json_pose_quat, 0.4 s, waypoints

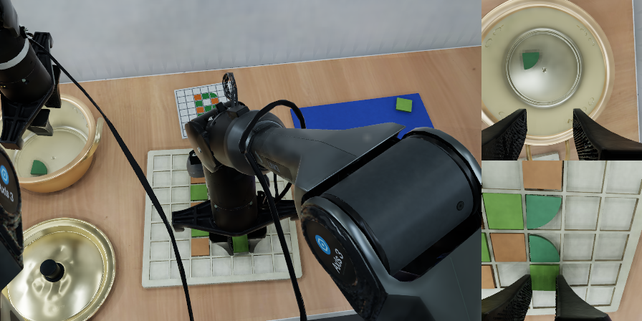R 213 -33 22, -17 -7 -98, -5 -100 8, 24. L 396 220 116, 12 2 -99, 98 -18 12, 42. Camera -31 -5 655, 51 -6 -86, -11 -99 0
{"right": {"position": [0.213, -0.033, 0.022], "rotation": [0.036, 0.996, -0.027, -0.083], "gripper": 0.024}, "left": {"position": [0.396, 0.220, 0.116], "rotation": [0.032, 0.767, 0.639, 0.053], "gripper": 0.042}}

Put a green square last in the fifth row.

{"right": {"position": [0.213, -0.034, 0.023], "rotation": [0.033, 0.996, -0.028, -0.077], "gripper": 0.039}, "left": {"position": [0.396, 0.219, 0.116], "rotation": [0.032, 0.767, 0.639, 0.055]}}
